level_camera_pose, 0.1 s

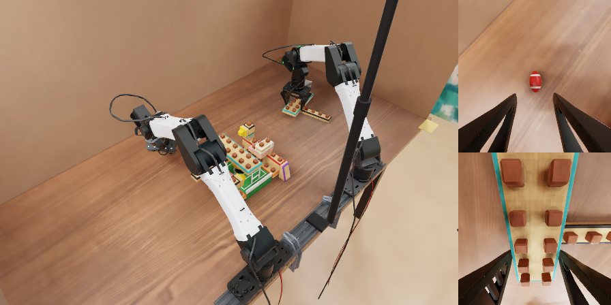R 286 877 1183, 2 100 -3, 83 -3 -55, 69. L -227 851 895, 7 82 57, 99 0 -13, 54. Camera 912, 0 70 71, 100 0 0
R572719546502600497583497445069 L443713474507582557599500487054

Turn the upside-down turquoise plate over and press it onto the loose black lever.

R571719546501600498583498445084 L443717477507582557599500488054
